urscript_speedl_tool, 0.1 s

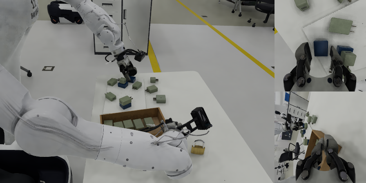R 132 540 589, 18 39 90, 44 79 -43, 0. L -35 581 1016, 41 90 -15, -34 0 -94, 56. Camera 612, 0 55 83, 100 0 0

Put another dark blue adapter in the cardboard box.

speedl(in_tool([0.000, 0.000, 0.000, 0.00, 0.00, 0.00]), a=5) # right
rq_move(255) # right
speedl(in_tool([-0.003, -0.004, -0.004, 0.00, 0.00, 0.00]), a=5) # left
rq_move(206) # left
